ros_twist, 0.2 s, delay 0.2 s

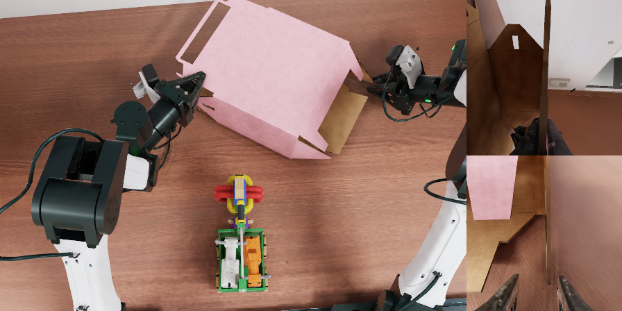R 486 -315 37, 46 69 -57, 82 -58 -4, 26. L 480 70 128, 74 -67 -2, 2 -1 100, 2. Camera 38 20 909, 33 -1 -94, -7 -100 -1

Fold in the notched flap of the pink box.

right_twist: {linear: {x: -0.140, y: 0.040, z: 0.045}, angular: {x: 0.04, y: 0.01, z: 0.02}}
right_gripper: {position: 0.088}
left_twist: {linear: {x: 0.000, y: 0.000, z: 0.000}, angular: {x: 0.00, y: 0.00, z: 0.00}}
left_gripper: {position: 0.000}
